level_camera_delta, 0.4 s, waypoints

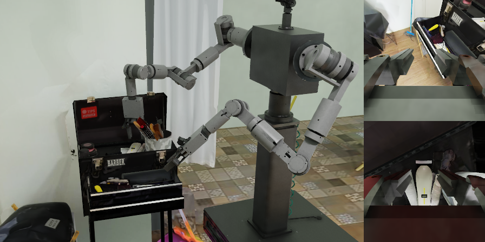R -224 783 1923, 5 99 10, 98 -3 -17, 53. L -50 724 1487, -68 72 13, 18 0 98, 44. Camera 850, 0 34 94, 100 0 0

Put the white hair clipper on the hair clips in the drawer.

R502520511501499499501 L500500500500500500501
